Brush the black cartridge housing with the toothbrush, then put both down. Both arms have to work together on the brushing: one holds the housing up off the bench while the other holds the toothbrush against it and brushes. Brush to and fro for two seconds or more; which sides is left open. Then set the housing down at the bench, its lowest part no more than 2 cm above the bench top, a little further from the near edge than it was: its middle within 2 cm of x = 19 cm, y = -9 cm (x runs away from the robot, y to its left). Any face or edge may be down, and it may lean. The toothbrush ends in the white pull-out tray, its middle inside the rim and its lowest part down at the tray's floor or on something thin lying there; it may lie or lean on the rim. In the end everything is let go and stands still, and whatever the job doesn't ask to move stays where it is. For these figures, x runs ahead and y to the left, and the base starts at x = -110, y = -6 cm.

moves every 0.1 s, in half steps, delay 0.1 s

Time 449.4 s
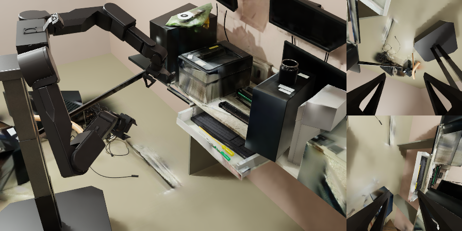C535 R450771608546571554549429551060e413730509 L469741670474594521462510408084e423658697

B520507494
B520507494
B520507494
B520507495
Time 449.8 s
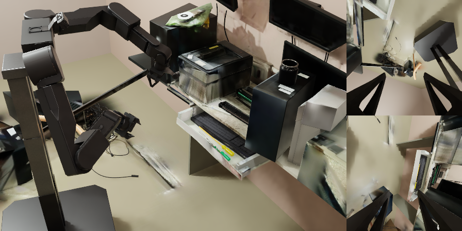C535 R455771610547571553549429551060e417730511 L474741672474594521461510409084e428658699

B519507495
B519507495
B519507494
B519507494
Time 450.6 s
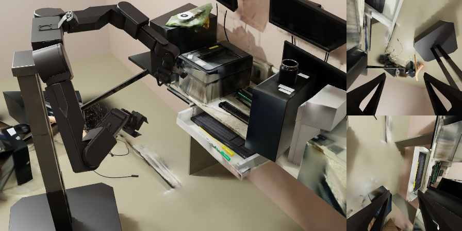C535 R463771613548571552550429550060e423730515 L484741674475594522459510409084e438658703

B520507495
B520507495
B520507494
B520507494
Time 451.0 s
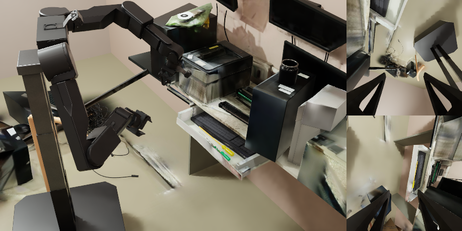C535 R467771615549571551551429549060e426730517 L489741676475594522458510410084e444658705

B519507494
B519507494
B519507495
B519508495
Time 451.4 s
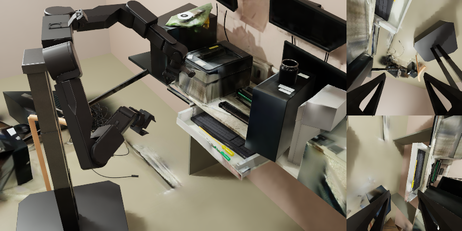C535 R472771616549571551551429549060e429730518 L494741677475594522457510410084e449658706

B520508495
B520508495
B520507494
B520507494
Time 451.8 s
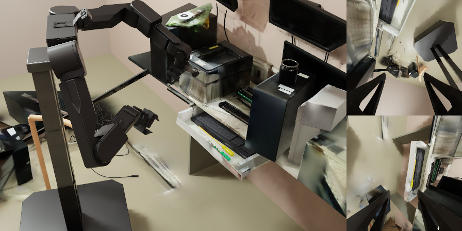C535 R476771618550571550552429548060e432730520 L499741678476594522456510411084e454658708

B520507494
B520507494
B519507495
B519507495
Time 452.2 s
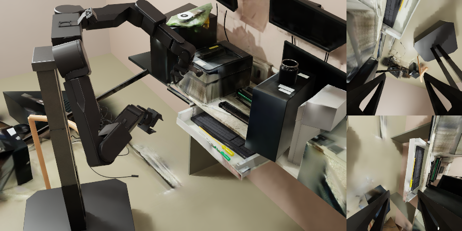C535 R480771619550571550552429547060e436730522 L504741679476594523455510411084e460658710

B519508495
B519508495
B520508494
B520507494
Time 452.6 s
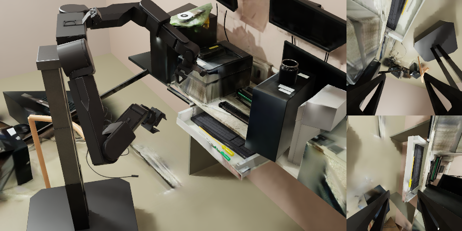C535 R484771620551571549553429547060e439730524 L509741680476594523454510412084e465658711

B520507494
B520507494
B520507495
B520507495
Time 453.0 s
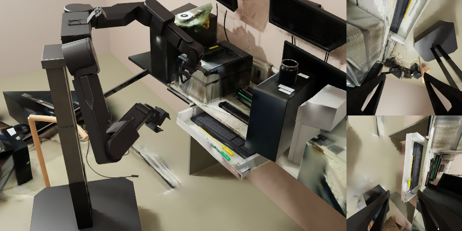C535 R489771621551571549553429546060e442730526 L514741681476594523453510412084e470658713

B519508495
B519508495
B519508494
B519507494
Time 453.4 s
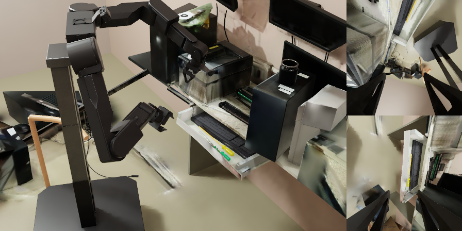C535 R493771623552571548554429546060e445730527 L518741682477594523452510413084e475658714

B520507494
B520507494
B520507495
B520507495
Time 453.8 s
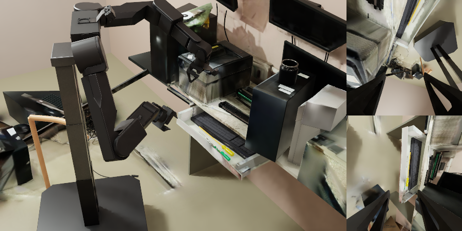C535 R497771624552571548554429545060e448730529 L523741683477594524451510413084e480658715

B520508495
B519508494
B519508494
B519507494
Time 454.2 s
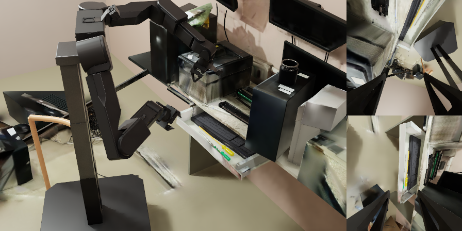C535 R502771625553571547555429544060e452730531 L529741684477594524450510414084e486658717

B519507494
B520507495
B520507495
B520508495
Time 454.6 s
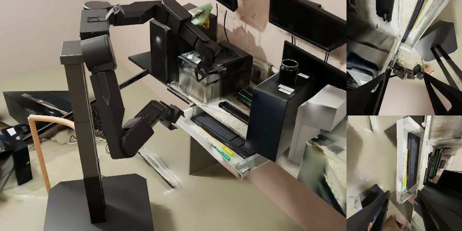C535 R506771626554571546555429544060e455730532 L534741684477594524449510415084e492658718

B520508494
B520508494
B519507494
B519507495
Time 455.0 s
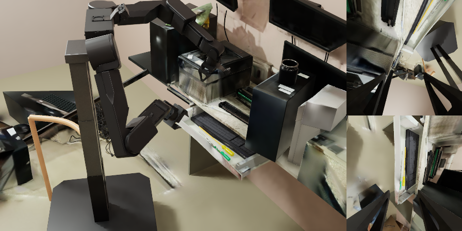C535 R511771627554571546556429543060e459730534 L539741685478594524448510415084e497658719

B519507495
B519507495
B520508495
B520508494
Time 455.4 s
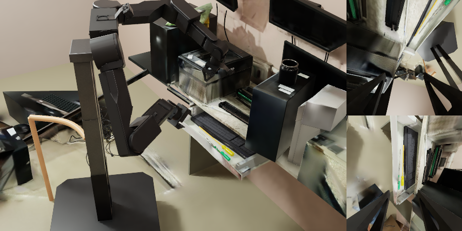C535 R515771628554571545556429543060e462730535 L544741686478594525447510416084e502658720

B520508494
B520507494
B519507494
B519507495
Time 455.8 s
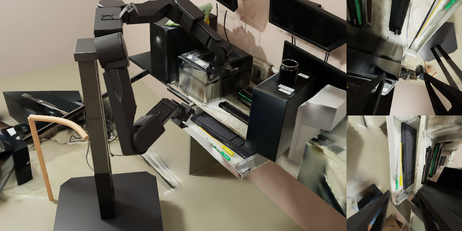C535 R520771629555571544557429542060e466730537 L549741686478594525446510416084e508658721

B519507495
B519508495
B520508495
B520508494
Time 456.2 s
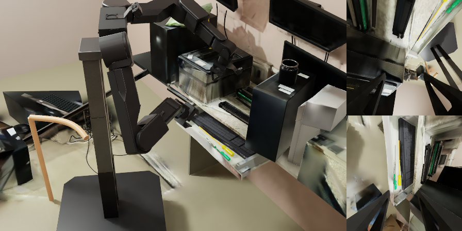C535 R524771630556571544557429541060e469730539 L554741687478594525445510417084e514658722

B520507494
B520507494
B519507495
B519507495
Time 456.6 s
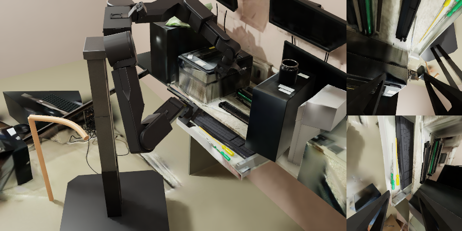C535 R528771630556571543558429541060e472730540 L559741687479594525444510417084e518658723

B519507495
B519507494
B520507494
B520507494
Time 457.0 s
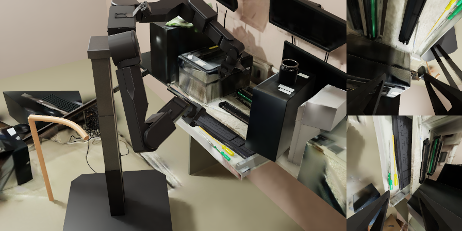C535 R533771631556571543558429540060e476730541 L564741688479594526443510418084e524658724

B520507494
B520507495
B519507495
B519507495
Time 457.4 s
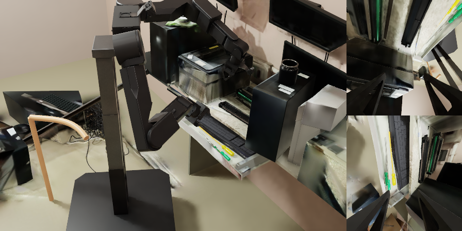C535 R537771632557571542559429539060e479730543 L569741688479594526443510419084e529658725

B519507495
B520507494
B520507494
B520507494
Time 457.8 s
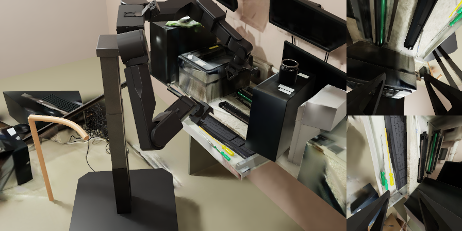C535 R541771633557571542559429539060e482730544 L574741689480594526442510419084e535658726

B520507495
B520507495
B520507495
B520507494
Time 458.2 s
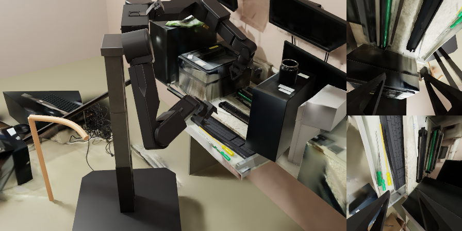C535 R546771634558571541559429538060e486730546 L579741689480594526441510420084e540658727

B520506494
B520506494
B520506494
B520506495
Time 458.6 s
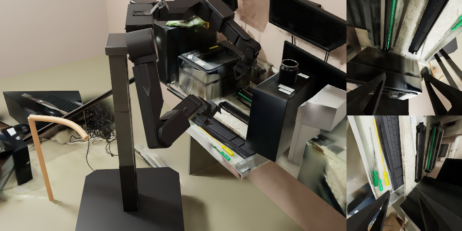C535 R551771634558571540560429537060e490730547 L585741689480594527440510421084e546658727

B515504496
B510503498
B506501499
hold
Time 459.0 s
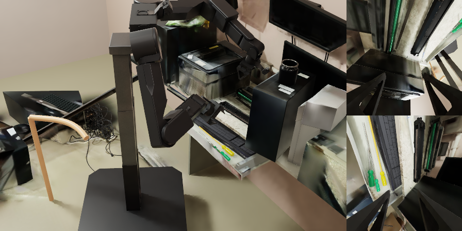C535 R554770635559571540560429537060e493730548 L589741690480594527439510421084e551658728

hold
hold
hold
R505510528496492510465
R507520556489484519465
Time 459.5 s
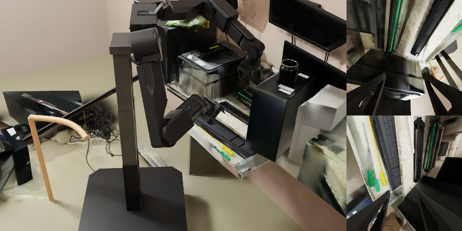C535 R554771635557572539561431539053e494730549 L589741690480594527439510421084e551658728

R517506557495490512479
R517512557493490512500
R504532552485486523500
R512526545491490516500
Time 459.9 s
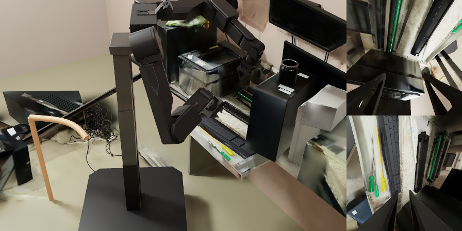C535 R554773645544581539564441550024e503732558 L589741689480594527439510421084e551658728

R521512557495490512500
R508530550485486521500
R510526543489492518500
R513514559493490514500
